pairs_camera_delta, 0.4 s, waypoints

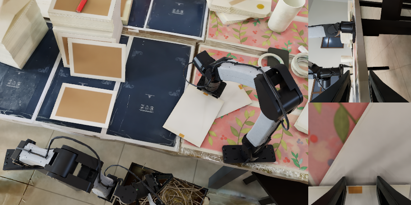R 237 -50 1143, 11 24 96, 86 46 -22, 47. L 54 282 992, 91 -30 28, -9 52 85, 30. Camera 1026, 1 -43 -90

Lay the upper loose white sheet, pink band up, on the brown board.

R: position x=-24 y=+29 z=-16 rotation rx=-0.3 ry=-1.8 rz=-0.4 grip=-1 | L: position x=+0 y=+0 z=+0 rotation rx=+0.1 ry=+0.1 rz=+0.0 grip=-1
